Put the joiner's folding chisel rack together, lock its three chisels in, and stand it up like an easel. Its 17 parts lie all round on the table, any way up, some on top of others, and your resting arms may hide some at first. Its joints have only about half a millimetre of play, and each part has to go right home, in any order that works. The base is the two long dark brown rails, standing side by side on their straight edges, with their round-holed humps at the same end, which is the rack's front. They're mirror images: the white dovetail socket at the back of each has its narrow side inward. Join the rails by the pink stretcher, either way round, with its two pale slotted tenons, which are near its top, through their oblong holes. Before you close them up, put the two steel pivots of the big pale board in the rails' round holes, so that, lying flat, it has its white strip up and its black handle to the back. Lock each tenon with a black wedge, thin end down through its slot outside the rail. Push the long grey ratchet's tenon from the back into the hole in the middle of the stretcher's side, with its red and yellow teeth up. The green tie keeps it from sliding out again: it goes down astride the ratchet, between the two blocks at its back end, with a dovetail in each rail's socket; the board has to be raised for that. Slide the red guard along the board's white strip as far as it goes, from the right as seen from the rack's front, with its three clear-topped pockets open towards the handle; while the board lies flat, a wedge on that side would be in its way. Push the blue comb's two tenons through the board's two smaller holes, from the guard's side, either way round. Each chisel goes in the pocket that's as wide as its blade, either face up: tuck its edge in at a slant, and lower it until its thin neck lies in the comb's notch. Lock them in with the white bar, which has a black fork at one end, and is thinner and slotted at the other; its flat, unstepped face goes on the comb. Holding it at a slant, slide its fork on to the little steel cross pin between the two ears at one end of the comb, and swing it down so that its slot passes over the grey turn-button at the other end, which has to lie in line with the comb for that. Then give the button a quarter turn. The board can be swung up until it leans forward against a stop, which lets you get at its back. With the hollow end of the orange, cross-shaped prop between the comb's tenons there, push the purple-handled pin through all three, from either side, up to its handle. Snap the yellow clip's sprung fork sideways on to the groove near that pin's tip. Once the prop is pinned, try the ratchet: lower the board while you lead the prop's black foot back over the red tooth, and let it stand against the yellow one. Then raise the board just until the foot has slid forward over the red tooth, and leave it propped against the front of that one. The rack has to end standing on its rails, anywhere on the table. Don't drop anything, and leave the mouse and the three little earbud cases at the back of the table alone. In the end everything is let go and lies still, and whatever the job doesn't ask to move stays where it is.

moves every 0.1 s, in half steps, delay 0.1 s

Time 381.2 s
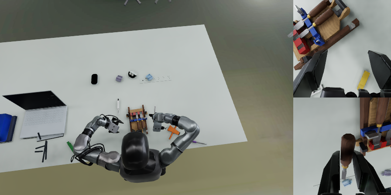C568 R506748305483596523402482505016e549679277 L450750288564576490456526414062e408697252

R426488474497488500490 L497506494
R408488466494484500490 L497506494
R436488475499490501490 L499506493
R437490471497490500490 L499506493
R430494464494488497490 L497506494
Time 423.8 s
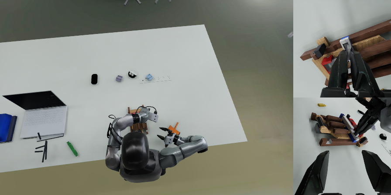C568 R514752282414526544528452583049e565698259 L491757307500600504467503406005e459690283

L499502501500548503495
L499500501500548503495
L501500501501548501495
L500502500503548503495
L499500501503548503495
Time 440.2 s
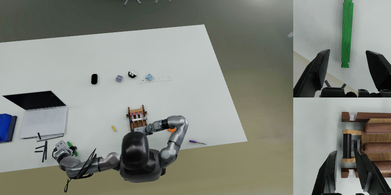C568 R483761279455589493484500599025e540692285 L367762250483597518574500568055e407689230

R480504508
R480504508
R481502507
R481502507
R483506505
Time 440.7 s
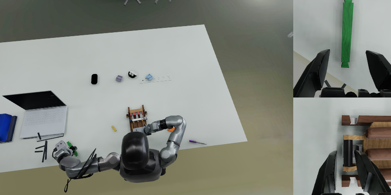C568 R481764279454589493485500599025e538695286 L367762250483597518574500568055e407689230

R483504505
R487500507
R488494508
R489492505
R489492505
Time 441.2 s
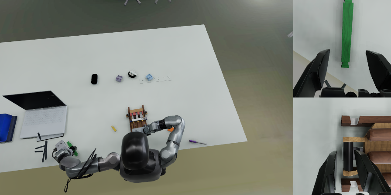C568 R480765279454589493485500599025e537696286 L367762250483597518574500568055e407689230

R489492505
R489492505503498503474
R489492505503498503474
R489492502503498503486
R489492502503498503487
R489492502503498503487
R489492502
R489492502
R489492502
R489492502
R489492502
R490492501
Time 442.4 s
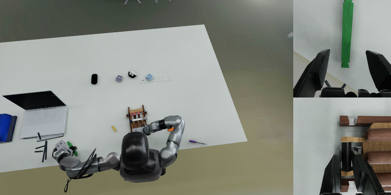C568 R480765279454589494485499599014e537696286 L367762250483597518574500568055e407689230

R491492503
R491494503
R491494503
R491494503
R493494501
R493494501
R493494501
R494494503
R493494501
R493494501
R493494501
R497478503503498503490
R500464503507498504490
R498444507510498505490
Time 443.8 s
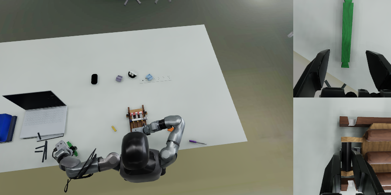C568 R480763280454588495484497599014e537694286 L367762250483597518574500568055e407689230

R495432510511500503490
R492418521511500503490
R492410529513502505490
R492410541513502505490
R490414548514502503490
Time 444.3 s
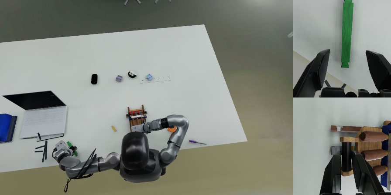C568 R479747284452588503484488598014e539684284 L367762250483597518574500568055e407689230

R490422556514500503490
R487426565513502505490
R486432576513502505490
R485436589515502505490
R484444594518502505490
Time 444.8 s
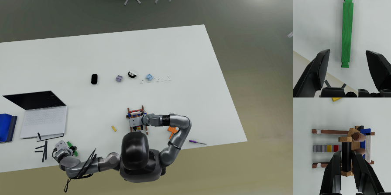C568 R477731297451587510483479596014e539675282 L367762250483597518574500568055e407689230

R484452597520502506490
R489466576515502505490
R489476576514502503490
R488480580514502503490
R491482575514504503490
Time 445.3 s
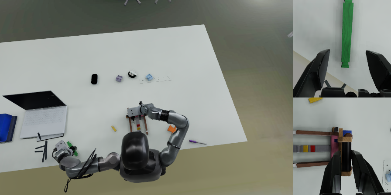C568 R474725312449584518484470594014e536675283 L367762250483597518574500568055e407689230

R491492569511502503490
R492496568511502503490
R492498565511500503490
R496500554508500503490
R496502545507500502490
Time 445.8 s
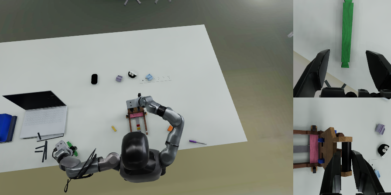C568 R472725327448581526485462591014e531678286 L367762250483597518574500568055e407689230

R497500541506502500490
R499500528
R502500523
R502500523504502502490
R502500523
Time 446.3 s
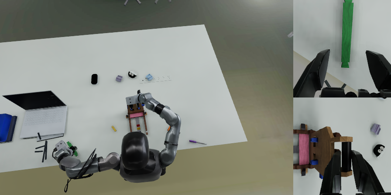C568 R471726332447581527485460591013e527680287 L367762250483597518574500568055e407689230

R502500520
R501500518504502502490
R501500521
R499500520
R501500516
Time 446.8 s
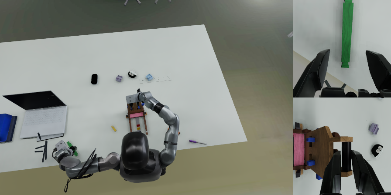C568 R470726335447580528486459590013e526681288 L367762250483597518574500568055e407689230

R502498511
R504496507
R503496506
R503496506
R503496506
R503496506
R503496506
R503496506
R503496506
R503498506
R503498506
R503496506
R503498506503500500514
R501498504503500500509
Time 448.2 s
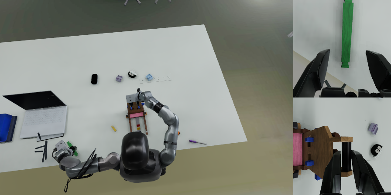C568 R470727335447580528485458590015e525682288 L367762250483597518574500568055e407689230

R503498506501502499505
R504498504
R506500503
R506500503
R504498502501500499512
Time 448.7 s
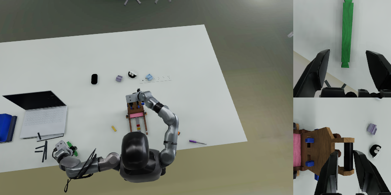C568 R470726336446579529486458590021e525682288 L367762250483597518574500568055e407689230

R506498503501502499512
R504498502501500499507
R503498503
R504498504
R506498503
R513486499
R521474494
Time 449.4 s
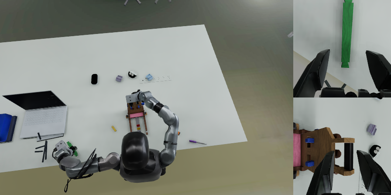C568 R470726336446579529486457589033e526681288 L367762250483597518574500568055e407689230

R529464490
R523462484
R512476486
R504486493
R499494496
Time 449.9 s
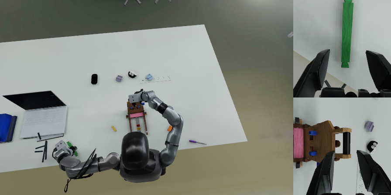C568 R475721334447580530485457589033e530678286 L367762250483597518574500568055e407689230

R500492500
R500492500
R499492501
R499490501
R499492501
R499490501
R499492501
R500492500
R499492501
R499492501
R499492501 L500464500
R499492501 L500428500
R499492501 L500400503
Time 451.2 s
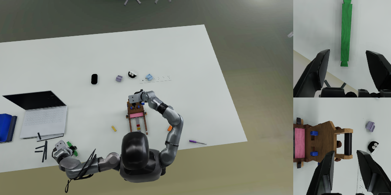C568 R475721334447580529485457589033e530678286 L367759250484597519573499568055e407688229

R499490501 L500394503
R499492501 L501392507
R500492500 L500390506
R500494500 L497426503
R500494500 L497462503
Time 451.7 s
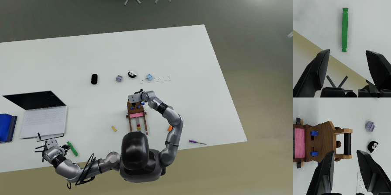C568 R475721334447580530485457589033e530678286 L367736250483597517574501567055e409685225

R499494501 L500488506
R500494500 L500496503
R500494500 L500496500
R500494500
R500494500
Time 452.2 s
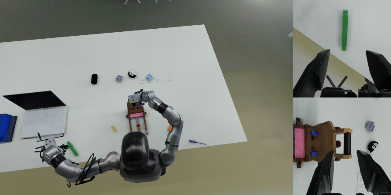C568 R475721334448580530485457589033e530678286 L367734251483597518574500568055e409684225

R499494501
R499494501
R500494500
R500494500
R500494500
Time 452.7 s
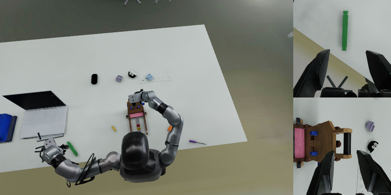C568 R475721334448580530485457589033e530678286 L367734251483597518574500567055e409684225

R499494501
R499494501 L499500501e500500503
R499494501 L498498507499504501500e498498504
R499494499 L497496514498508504500e500498508
R499494499 L496494525498510504500e498496513
R499496499 L498492535498514507500e497496517
R500496500 L500492547498518507500e497498520
R500496500 L501492551500522508500e497498520
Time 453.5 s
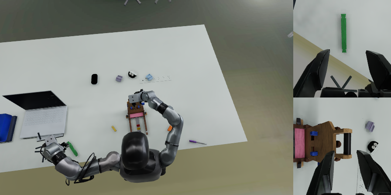C568 R475721334447580530485457589033e530678286 L367733255481597517579505561055e409683228

R500496500 L504496557497524508500e495500524
R500496500 L508500564498526510500e495502527
R500496500 L513506570500528508500e495504527
R500496500 L520512571500528506500e495508527
R499496501 L529518574501530501500e495512530
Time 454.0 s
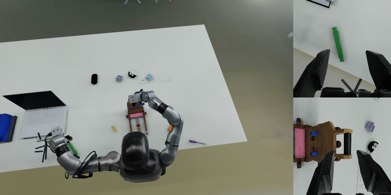C568 R475721334447580530485457589033e530678286 L369735268480597516589512544055e408684234

R499496501 L535524572503528500500e495516527
R501496501 L535532563503526500500e495520524
R501496501 L542542559506526495500e494526520
L551548557506524489500e494534517
L553544557512520486500e494542511
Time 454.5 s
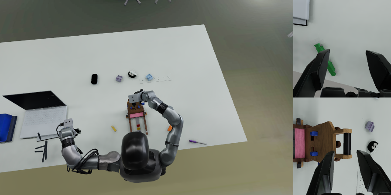C568 R475721334447580530485457589033e530678286 L376744278485597517596511526055e407688239

L555538558519516485500e493548504
L544520558526512487500e495542494
L539518551527508488500e496540490
L532522533523502489500e498540483
L524522516520494489500e499538476
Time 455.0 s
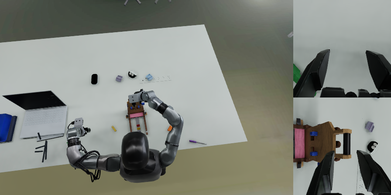C568 R475720334447580530485457589033e530678286 L387757283499597523598496519055e405699238

L515516510522490488500e501536472
L504510502522486491500e502532465
L495504494521482494500e504528461
L481498485520478498500e506522456
L471492478518476502500e507518452
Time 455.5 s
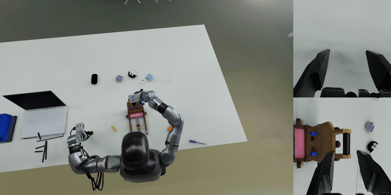C568 R475720334447580530485457589033e530678286 L389765279503595532595487529055e406707230

L463486472517474506500e509512451
L457482463515472508500e510508449
L450472462517472512500e511502451
L449468457514474515500e513498452
L449464455512474516500e514494457
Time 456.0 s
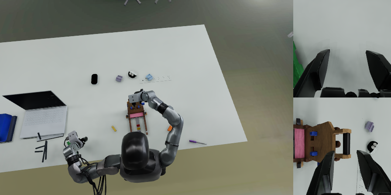C568 R475720334447580530485457589033e530678286 L379763266489592538586490550055e409709218

L450462456509476516500e513492461
L456464453508478514500e514490465
L460462461508482514500e512490469
L466464464505484514500e511490473
L471468472504488513500e509490480
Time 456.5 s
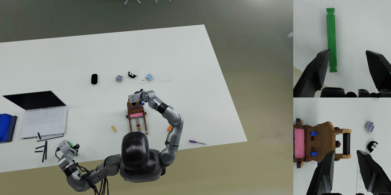C568 R475720334447580530485457589033e530678286 L369757254473589537577497564055e412708210

L478474480504490510500e508492485
L488482490503494506500e505494490
L496490498e503498494
L501494504
L503496506
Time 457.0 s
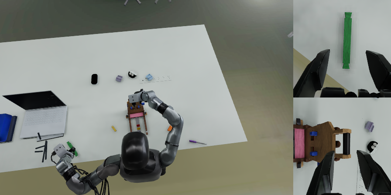C568 R475720334447580530485457589033e530678286 L366754250466587535573501568055e413707208

L504496504
L503496506
L503496506
L504498504
L503498506
L503498506
L501496504
L503498503
L503498503
L501496504
L503498503
L503510503
L501518504
L501524504
L500522500
L501520499
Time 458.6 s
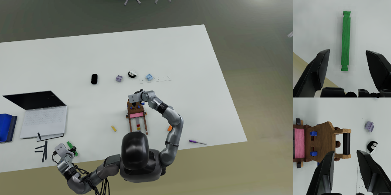C568 R475720334447580530485457589033e530678286 L366758251467587536573500568055e413708208

L500518500
L500516500
L500516500
L500512500
L500506500
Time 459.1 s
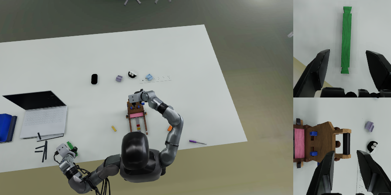C568 R475720334447580530485457589033e530678286 L366761251467587536573500568055e413710208

hold
hold
hold
L500514497
L497526494
L497526494
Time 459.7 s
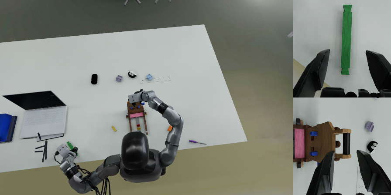C568 R475720334447580530485457589033e530678286 L366764251467587536573499568055e413711209

L497522497
L499520499
L499520499
L499516499
L500516500
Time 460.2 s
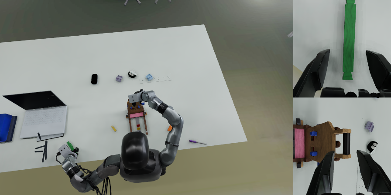C568 R475720334447580530485457589033e530678286 L366768250467587536573500568055e414713209

L500516500
L500512500
L500504500
hold
hold
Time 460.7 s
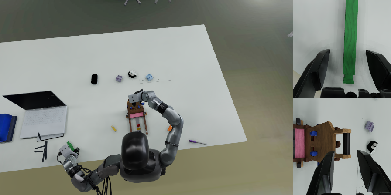C568 R475720334447580530485457589033e530678286 L366770250467587536573500568055e414714210

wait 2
L500500500501500501460
L500500500501500501460
L500500500501500501460
L499498501500500500478
L499498501500500500485
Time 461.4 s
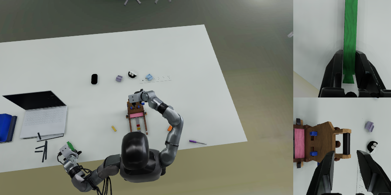C568 R475720334447580530485457589033e530678286 L366770250467587537573499568015e414714209

L499498501500500500485
L499498501500500500485
L499496501
L499492501
L499492501
L499494501
L498496504
L500496503
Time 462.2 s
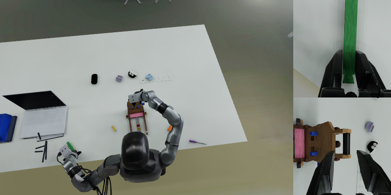C568 R475720334447580530485457589033e531678286 L366770250467587536573500568016e414713209

L500496503
L500496503
L500496503
L500498503
L501498504
L500498503
L501498504
L501498504
L501498504
R502500487493492513516 L501472504
R504500475485482522516 L501448504
R503506462481474532509 L522444520503510494490
R500508456482472533500 L543452539507520490490
R505510459485476533500 L562470551509528486490
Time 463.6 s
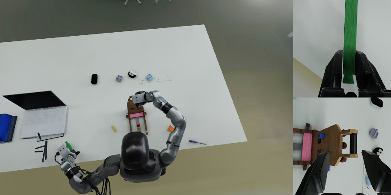C568 R477722329434573516482463591049e536682285 L368762251470588537576499565016e413710208

R505512459488476534500 L571484554510532485490
R504510466491482528500 L562492549509528486490
R510518464491484528500 L564496547507528487490
R520522462491484531500 L571498546506530486490
R518522464492486529500 L565498543507528487490
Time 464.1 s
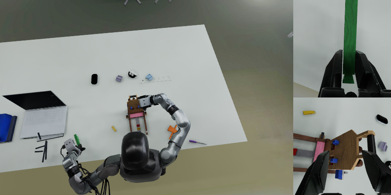C568 R482727322419559501478468592049e544690283 L381760261487587547588489546016e413708208

R522522462498488530500 L564496539507528487490
R532530459499490531500 L565496537507528487490
R537536457499492531500 L565496540507530490490
R535534459503492530500 L567496539507530490490
R539536457504496524500 L567496536507530490490
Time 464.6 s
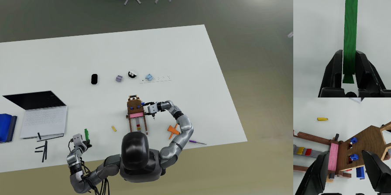C568 R489736313409542494479466591049e550700278 L394759269503586551595481526016e412709209

R544540456505498523500 L568496535507530490490
R528524468505498514500 L547498524507520493490
R528530471507500510500 L547498521506520495490
R531540466505500509500 L553496524506522495490
R541556456504502510500 L564496527507528493490
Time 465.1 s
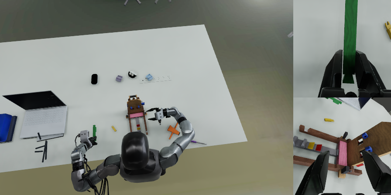C568 R497744306406532495482461590049e553708274 L405759274515584553597477508016e411709211

R526536470504500507500 L545496521506520495490
R526538470504500504500 L545498516506520495490
R531548463504500504500 L550498519504524496490
R541564453503502503500 L562496522507530496490
R529540470 L542498515504522499490
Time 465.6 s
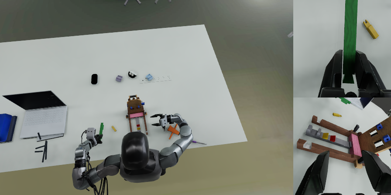C568 R503755298404529496484457589049e552716269 L416758279528581552596473490016e410709214

R515516486 L552498514506524497490
R506504492 L567498519507532499490
R503506492 L559496516507528499490
R502506490 L560500512506532500490
R503506492 L570498513507536499490
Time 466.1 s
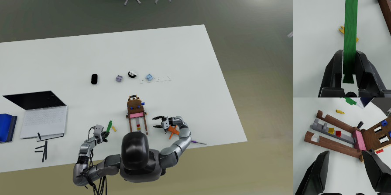C568 R505756298404529498485455588049e551720268 L427758281538579549592474471016e409710218

R502506490 L556496513506530500490
R502506490 L559500505504530499490
R502506490e505510485 L566500503506534503490
R502506490e505512485 L580498507508544503490
R502506493 L581502501507546504490
